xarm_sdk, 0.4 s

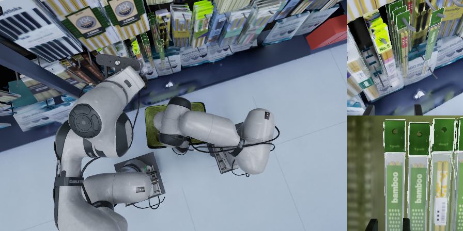R 179 10 60, 0 0 -100, 98 -21 0, 28. L 369 89 864, 52 -27 -81, -47 -88 -1, 42. Camera 98 29 1514, 13 -5 -99, -31 -95 1
right.set_servo_cartesian([178.8, 9.9, 59.8, -179.9, 0.1, 77.9])
right.set_gripper_position(269)
left.set_servo_cartesian([369.0, 88.6, 863.7, -179.6, -36.0, -28.1])
left.set_gripper_position(402)

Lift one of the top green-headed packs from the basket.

right.set_servo_cartesian([177.9, 11.6, 53.0, -179.9, 0.2, 77.8])
right.set_gripper_position(265)
left.set_servo_cartesian([369.0, 88.7, 863.7, -179.6, -36.0, -28.1])
left.set_gripper_position(404)
